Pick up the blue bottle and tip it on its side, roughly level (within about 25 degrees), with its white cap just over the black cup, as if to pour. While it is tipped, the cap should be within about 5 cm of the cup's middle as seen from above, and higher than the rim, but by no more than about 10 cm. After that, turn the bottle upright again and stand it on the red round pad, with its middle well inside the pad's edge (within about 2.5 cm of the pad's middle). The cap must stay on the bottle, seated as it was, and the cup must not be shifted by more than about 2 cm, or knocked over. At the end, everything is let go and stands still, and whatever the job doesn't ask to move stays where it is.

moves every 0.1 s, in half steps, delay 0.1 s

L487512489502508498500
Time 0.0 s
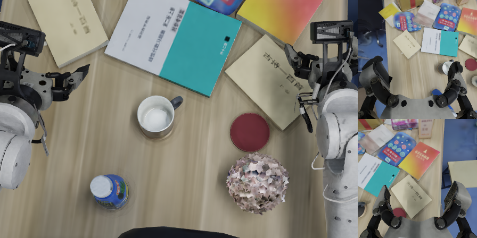C579 R570766341494554584600501506121e578762215 L447738325519560578597501476120e392745226

L472524477504518496500
L460540460504522496500e461488389
L461546450506522495500e468484379
L467544451502518500500
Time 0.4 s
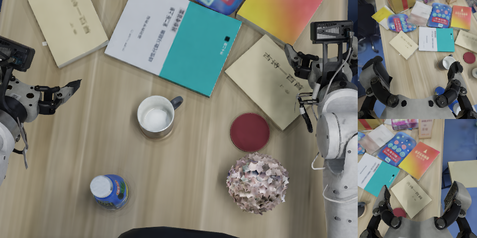C579 R570766341494554584600501506121e578762215 L444742320532556576592499462120e389744213

L475544448502518498500
L480540444504522496500
L480544442502520496500
L482542441502520496500
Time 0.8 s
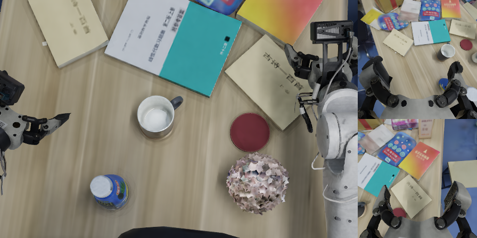C579 R570766341494554584600501506121e578762215 L440750308547552571584499445120e388741191

L488544437503520494500
L489544435504520496500
L493544432502520496500
L495542434502520496500
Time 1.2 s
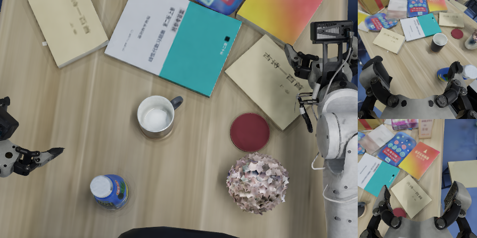C579 R570766341494554584600501506121e578762215 L439757295560547564573499432120e392738177

L495542434502518496500
L502540436502518496500
L506538435504518496500e504468459
L506536435504520496500e499464466
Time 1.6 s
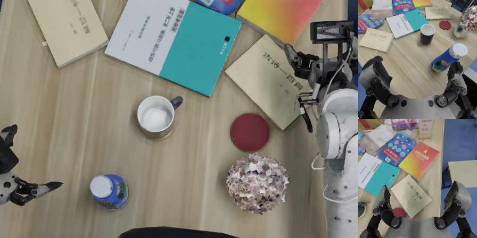C579 R570766341494554584600501506121e578762215 L440763284569544557564499423120e396735169

L513540428500522496500
L514534440502518496500
L515528450502514496500e473454487
L514524456500512498500e469458493
